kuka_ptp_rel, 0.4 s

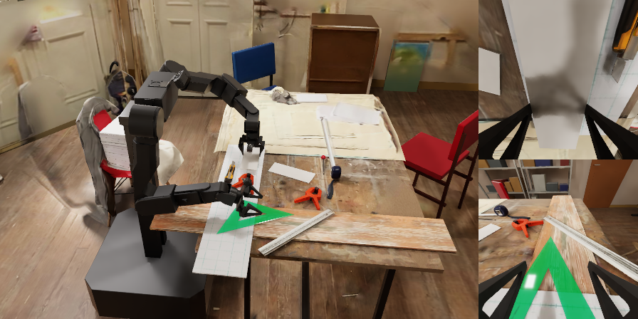R joints 4 4 -1 -106 -6 1 33, 444 -217 88, 94 3 -35, 3 -100 -2, 99. L joints 54 -45 -78 93 52 -43 -72, 375 216 48, 0 0 -100, -100 3 0, 81. Camera 502 -1548 1223, -9 82 -56, 99 11 0

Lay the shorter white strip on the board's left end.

L: PTP_REL {A1 0.05, A2 0.07, A3 -2.92, A4 -0.55, A5 -2.17, A6 1.58, A7 3.53}
L: GRIP(65.7)
